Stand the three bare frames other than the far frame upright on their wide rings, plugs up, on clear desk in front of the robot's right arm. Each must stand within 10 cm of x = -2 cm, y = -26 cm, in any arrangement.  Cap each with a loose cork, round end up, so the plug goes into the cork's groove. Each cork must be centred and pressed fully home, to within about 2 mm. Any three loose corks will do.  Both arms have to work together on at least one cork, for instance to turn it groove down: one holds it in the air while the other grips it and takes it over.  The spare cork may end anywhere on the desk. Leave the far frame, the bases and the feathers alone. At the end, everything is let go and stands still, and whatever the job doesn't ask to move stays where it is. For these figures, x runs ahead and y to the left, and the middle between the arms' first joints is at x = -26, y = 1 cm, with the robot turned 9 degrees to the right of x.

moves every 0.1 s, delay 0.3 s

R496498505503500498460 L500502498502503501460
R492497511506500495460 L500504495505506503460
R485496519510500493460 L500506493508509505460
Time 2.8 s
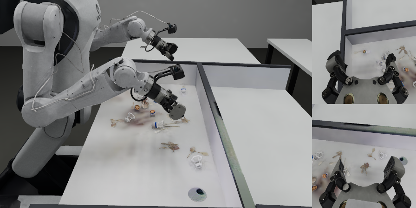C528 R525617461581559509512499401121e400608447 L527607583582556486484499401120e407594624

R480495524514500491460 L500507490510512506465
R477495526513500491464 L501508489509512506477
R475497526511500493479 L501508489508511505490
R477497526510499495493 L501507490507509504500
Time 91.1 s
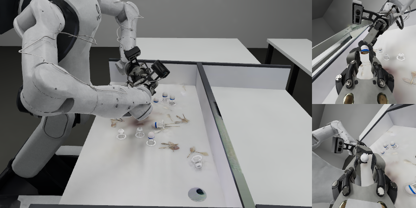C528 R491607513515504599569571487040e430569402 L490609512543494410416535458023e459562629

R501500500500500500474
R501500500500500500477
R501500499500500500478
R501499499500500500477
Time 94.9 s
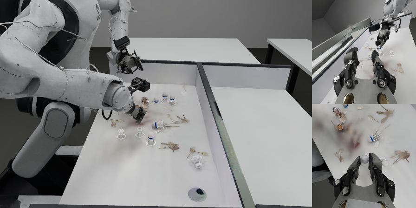C528 R483639479533575557582507443023e415552393 L478601526543494410416535458039e447553643

R497509502496499500490
R498508502497499499490
R499507501498500499490
R498505501
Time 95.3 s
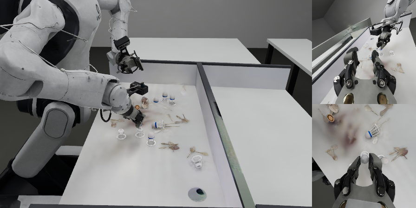C528 R482643479535578552582501443023e416553393 L478601526543494410416535458039e447553643

R499505502
R500507502
R500506502
R500503502
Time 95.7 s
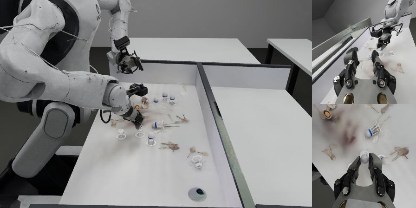C528 R482644479535578551582500443023e417554394 L478601526543494410416535458039e447553643

R499501502
hold
hold
hold
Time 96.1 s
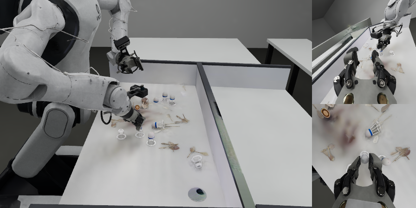C528 R482646479535579551582500443023e417555394 L478601526543494410416535458039e447553643

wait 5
R502501501
R503501501
R503502501
R503503502
R503504501
R501504500
R501503499
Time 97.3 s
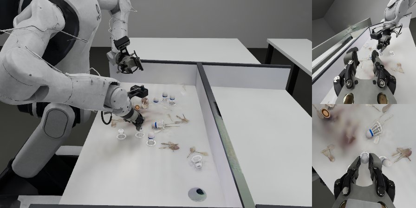C528 R483647480535578551582500443023e418556394 L478601526543494410416535458039e447553643

R501503500
R500503500
R500504500
R501504499
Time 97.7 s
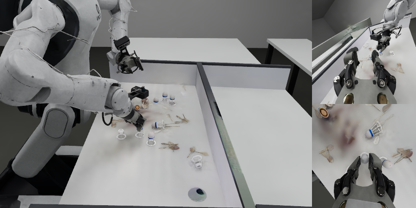C528 R483648480535579551582500443023e419557395 L478601526543494410416535458039e447553643

R501503499
R500503500
R500504500
R500500500
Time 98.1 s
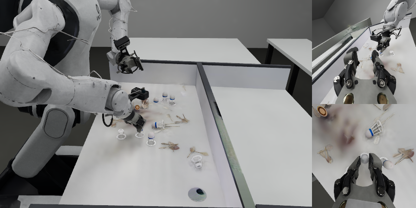C528 R484649481535579551582500443023e419558395 L478601526543494410416535458039e447553643

R500500500
hold
hold
hold
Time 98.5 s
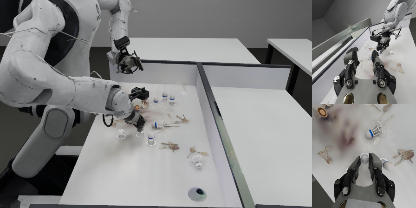C528 R484649481535578551583500443023e419558395 L478601526543494410416535458039e447553643

hold
R501500499500500499521 L498498507
R501500499500500499521 L496496513
R500500499500500500517 L493493523
L491490529
R499498499 L491490533
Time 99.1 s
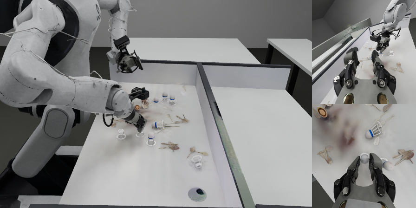C528 R484649481536578551582499443040e419558395 L477600529543494410416535458039e444551645

R500496500 L491489533
R500495500 L491490531
R501487499 L492490530
R501480498 L492489531
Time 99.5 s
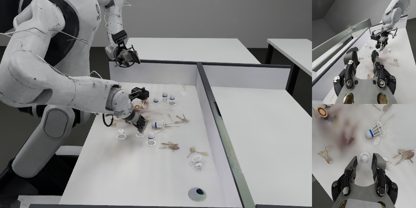C528 R483649481535579551582500443043e419558395 L472596541542494409416535459039e432544652

R504477506500501499500 L494491526
R506478514500503499500 L496494519
R507487526501503499500 L498497509
R508495534501502499500 L500499503
